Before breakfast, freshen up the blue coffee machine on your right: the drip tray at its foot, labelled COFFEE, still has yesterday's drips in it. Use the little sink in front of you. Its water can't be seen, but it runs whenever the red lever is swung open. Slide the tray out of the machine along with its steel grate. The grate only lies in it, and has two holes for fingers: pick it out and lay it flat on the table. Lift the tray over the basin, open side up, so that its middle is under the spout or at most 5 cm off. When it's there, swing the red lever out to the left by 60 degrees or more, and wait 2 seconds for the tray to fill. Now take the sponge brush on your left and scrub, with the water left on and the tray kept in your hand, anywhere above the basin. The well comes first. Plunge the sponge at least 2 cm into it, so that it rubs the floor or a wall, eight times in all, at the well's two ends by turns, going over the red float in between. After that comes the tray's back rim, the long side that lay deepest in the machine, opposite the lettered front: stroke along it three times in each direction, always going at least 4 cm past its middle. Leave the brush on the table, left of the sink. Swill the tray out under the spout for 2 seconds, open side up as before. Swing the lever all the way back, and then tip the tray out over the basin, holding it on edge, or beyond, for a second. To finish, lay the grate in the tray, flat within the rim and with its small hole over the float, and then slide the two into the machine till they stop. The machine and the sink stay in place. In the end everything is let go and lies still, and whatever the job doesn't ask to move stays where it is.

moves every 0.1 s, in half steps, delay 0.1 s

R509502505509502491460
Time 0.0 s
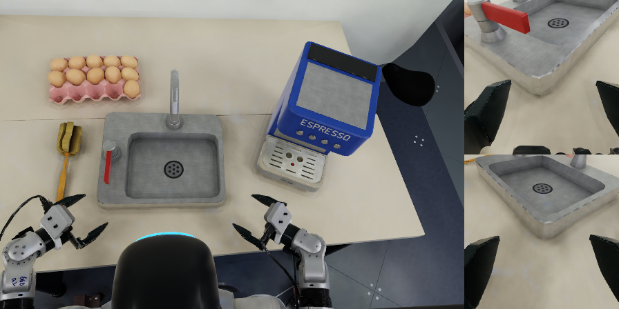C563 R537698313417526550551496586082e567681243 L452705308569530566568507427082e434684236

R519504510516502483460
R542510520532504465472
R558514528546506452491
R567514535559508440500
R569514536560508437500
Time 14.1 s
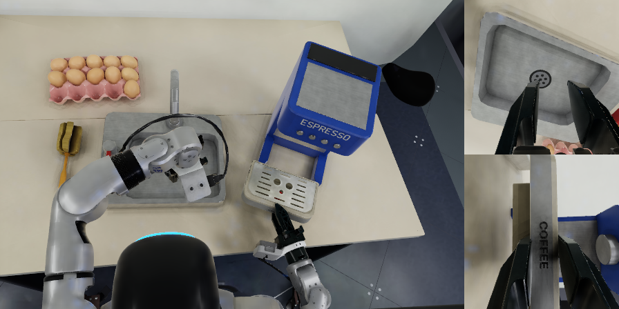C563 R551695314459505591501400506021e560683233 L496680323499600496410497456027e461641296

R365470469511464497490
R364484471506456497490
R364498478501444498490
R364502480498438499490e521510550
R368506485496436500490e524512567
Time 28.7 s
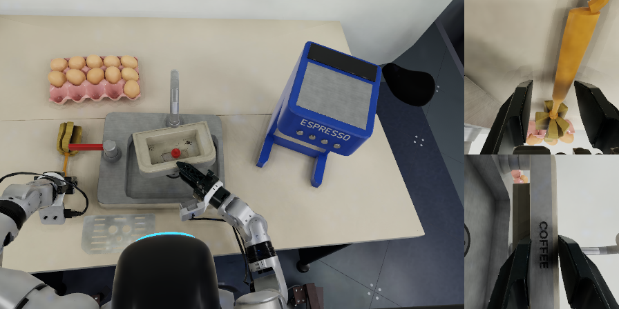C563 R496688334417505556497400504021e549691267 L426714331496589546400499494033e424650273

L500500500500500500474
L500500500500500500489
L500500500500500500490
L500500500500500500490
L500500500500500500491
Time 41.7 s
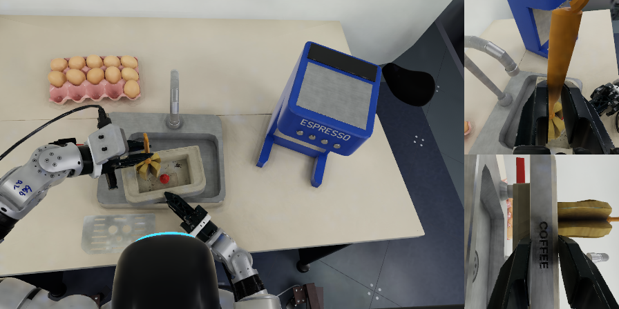C563 R490690317419490558503401487021e546695250 L485649321586534539534518408012e424638270

L584504526493496501490
L575520533495494502490
L543522525496494503490
L512514515498494504490
L494506508501494503490
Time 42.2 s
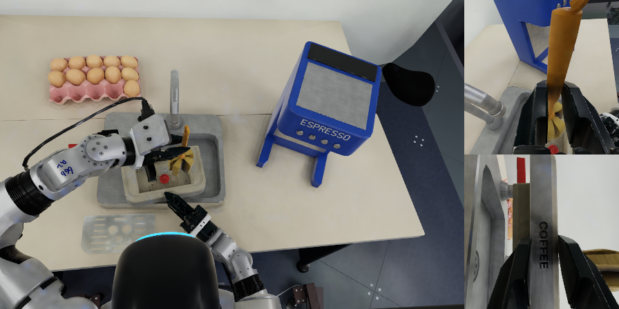C563 R490691317419490558502401487021e546695250 L501648325586535537534514407012e432637281

L496506503
L497504501
L497504501
L497504501
hold
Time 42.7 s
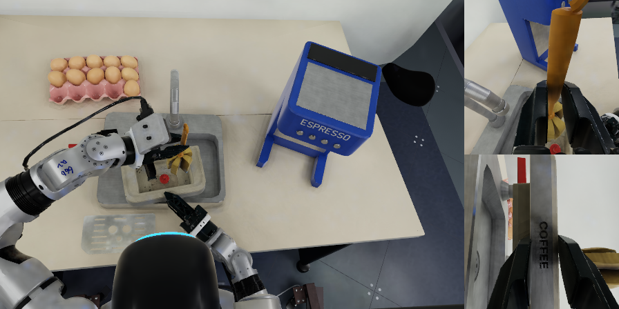C563 R490691317419491558502401487021e546695250 L500648326585535538535515408012e431638281

hold
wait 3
L499536506
L495570513
L498586517
L503578515
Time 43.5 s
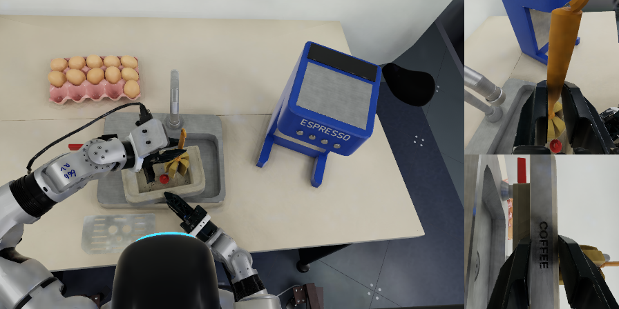C563 R490691317419491558502401487021e546695250 L499656327584537539537514408012e431640281

L507548508
L504520505
R501494498 L504476497
R501494498 L505442491
R501496498 L504416484
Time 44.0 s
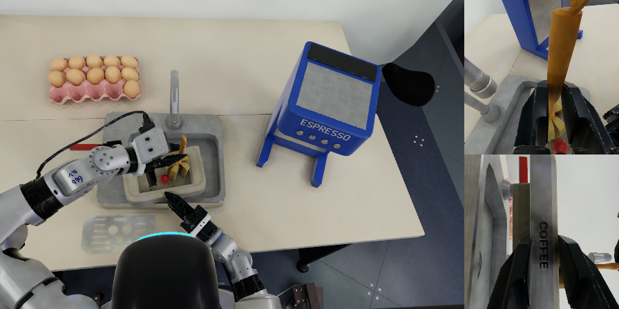C563 R490691317419490558502401487021e546695250 L499662328585536539535516408012e431644281

L504402480
L470432475
L436460471
L411492471
L414510466e455516431
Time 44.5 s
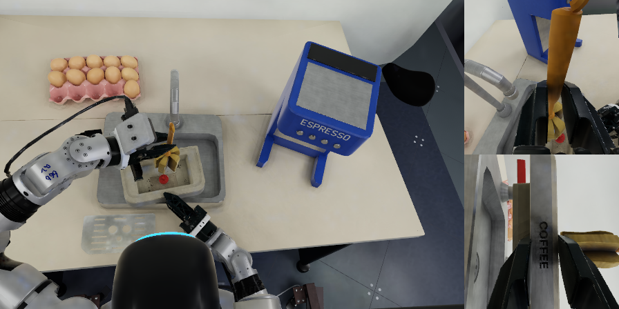C563 R490691317419490558502401487021e546695250 L492647324584536541538516409012e428637276

L448544484e470532457
L479566500505506498490
L502572510507506499490
L502572513505504498490
L503548508
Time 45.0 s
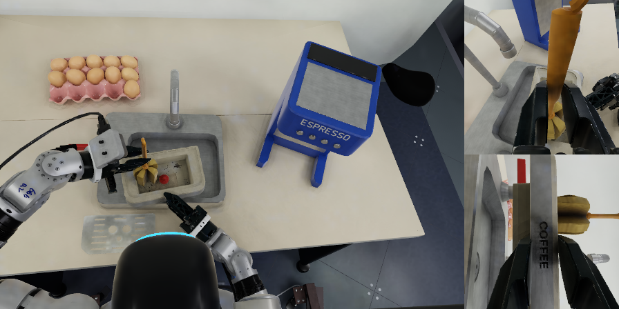C563 R490691317419491558502401487021e546695250 L482661323585536539536514408012e422642269

L502522505
R496494498 L501478498
R496496498 L502444492
L504416484
R497504501 L508404480
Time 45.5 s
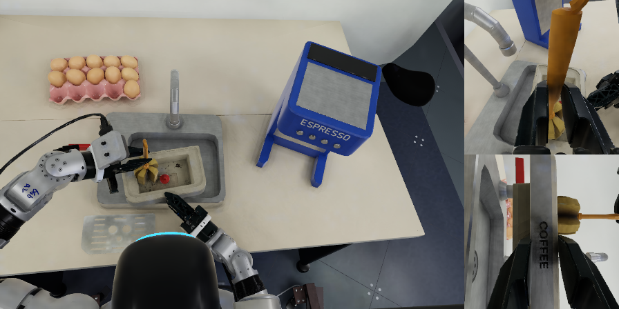C563 R490690317419490558503401486021e546695250 L483658323585536539536516408012e423643270

R497504501 L539436494
L569464511
L588498526
L583516535496496500490
L549556532496496500490
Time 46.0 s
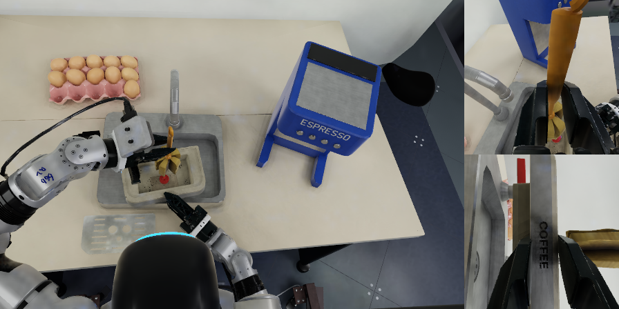C563 R490691317419490558502401487021e546695250 L496646323586535537534516407012e428639278

L515582528e511554522
L493590526e496562503
L501576514
L504536509507502499490
L503520504
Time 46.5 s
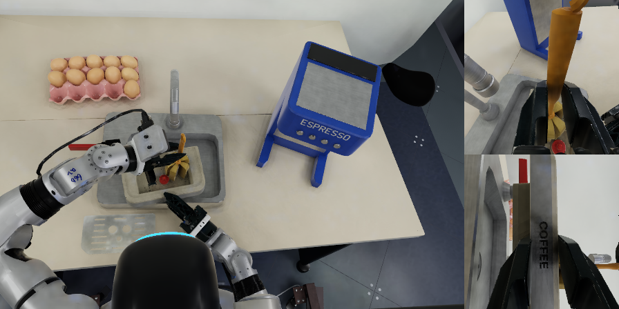C563 R490692317419492558501401488021e546695250 L499662328585536538536514408012e431647282

R501494498 L503476495
R501494498 L504440488
L506416485500500500490
R502504501 L509404482504500497490
R502504501 L517432516504500500490
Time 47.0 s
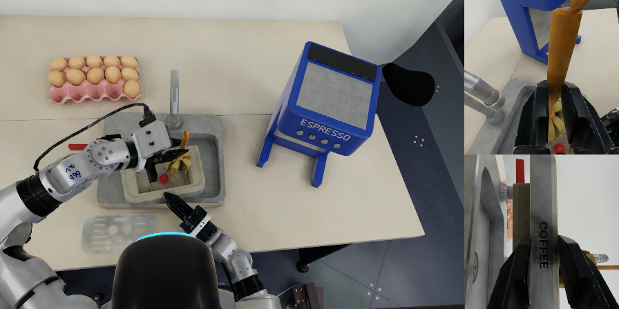C563 R490691317419490558503401487021e546695250 L500654327585537539535517408012e433643283

L522460552506498501490
L518498568506498501490
L508520567505496503490
L500526543
L500526522
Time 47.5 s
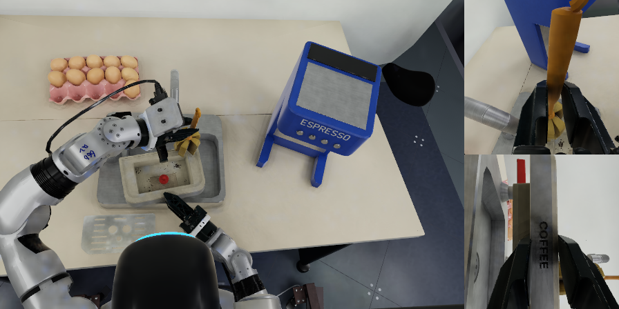C563 R490691317419490558502401487021e546695250 L504648336584536540535521409012e439640288

L498516508
L502506501
L503504499
hold
hold
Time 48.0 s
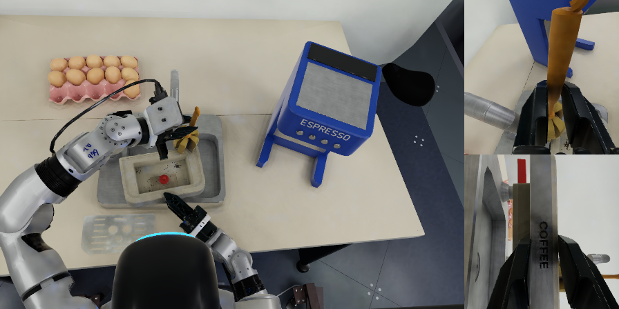C563 R490691317419491558502401487021e546695250 L504651338584536541535522409012e438641288

L488504496
L474504493
L449502485
L434502479
L428502473
L430502470
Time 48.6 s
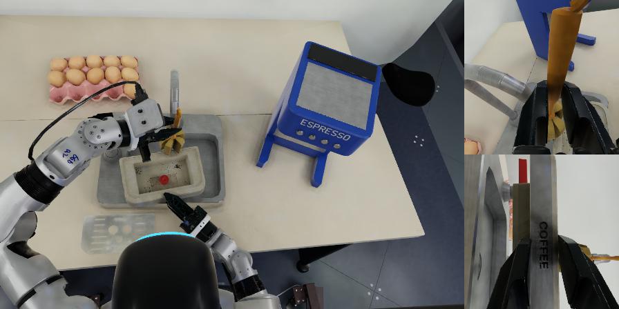C563 R490691317419491558502401488021e546695250 L493651335584535542536523410012e432642282

L429502472
L429500472
L433500474
L434500474
L456500481
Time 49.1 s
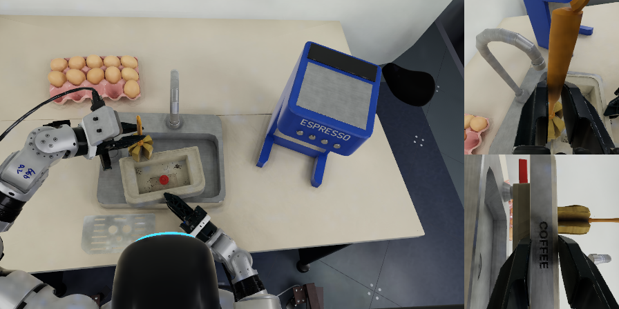C563 R490691317419491558502401488021e546695250 L478651331584535542536522409012e425642273

L474500489
L503500499
L520500506
L547502514
L567502519
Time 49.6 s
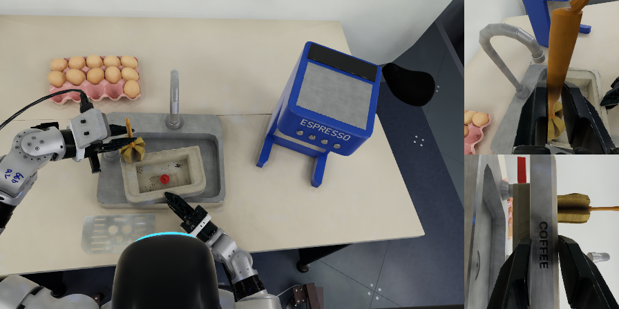C563 R490691317420490559502401487021e546695250 L476651330584535541535523409012e424642272

L576506522
L574508523e540514553
L570506526e544512550
L569502527
L563500526
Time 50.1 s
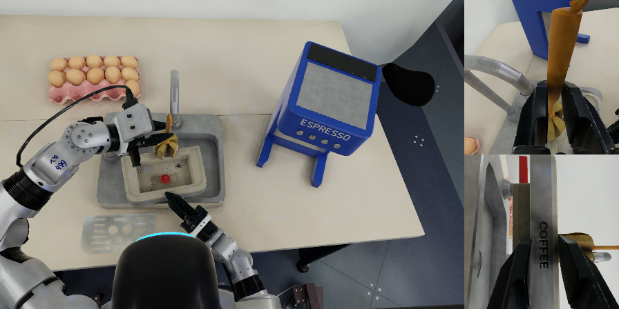C563 R491691317420491559502401487021e546695250 L496651334585535539533522408012e433643283

L560502527
L539504521
L523506512
L491504504
L475502496
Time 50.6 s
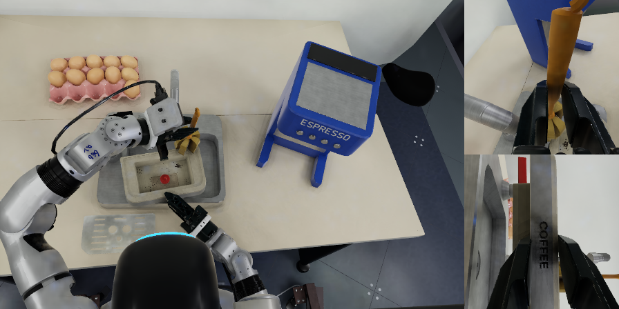C563 R490691317419491558502401487021e546695250 L504651338585535540535521409012e439643288

L449502485
L434500479
R503498504 L426502472
R503498504 L429502472
L430502470
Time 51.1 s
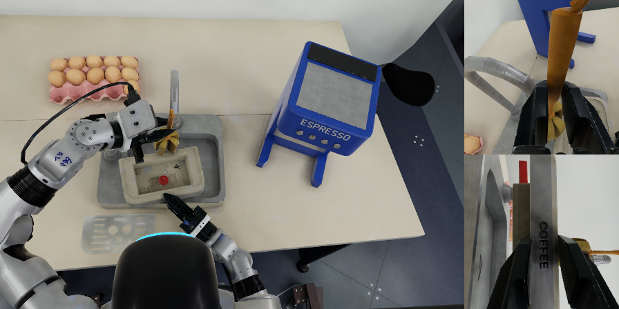C563 R490691317419491558502401488021e546695250 L491651335584535542536522410012e432643282

L429500472
L431500473
L434500474
L456500481
L473500486
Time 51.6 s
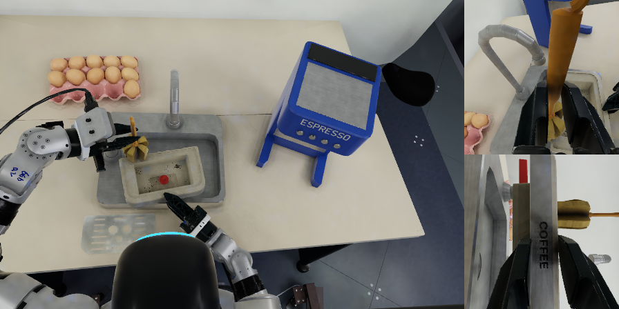C563 R490691317419491558502401487021e546695250 L475651329584535542536523409012e424643272

L490500493
L495500497
hold
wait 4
L512502502
L526502507
